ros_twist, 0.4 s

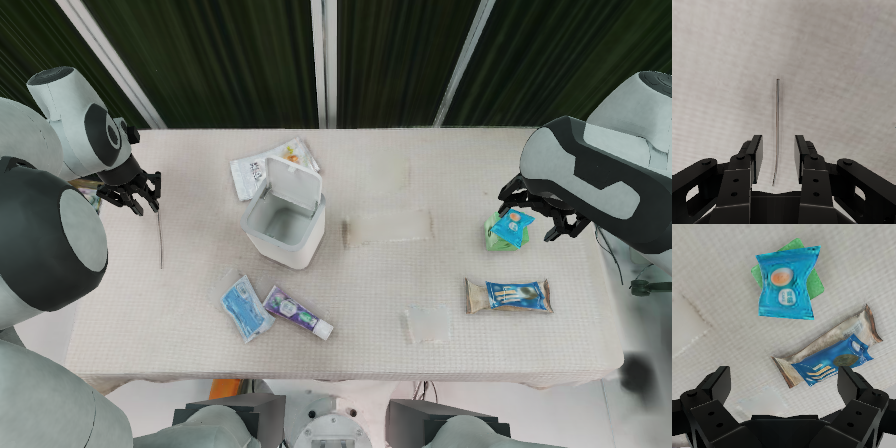R 417 -336 193, -15 9 -98, -50 -87 0, 85. L 475 456 78, -25 -8 -97, 30 -95 0, 27. Camera 129 21 876, 37 1 -93, 4 -100 1

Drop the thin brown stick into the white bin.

right_twist: {linear: {x: 0.000, y: 0.000, z: 0.000}, angular: {x: 0.00, y: 0.00, z: 0.00}}
right_gripper: {position: 0.085}
left_twist: {linear: {x: -0.004, y: 0.000, z: -0.053}, angular: {x: -0.07, y: 0.23, z: -0.04}}
left_gripper: {position: 0.027}
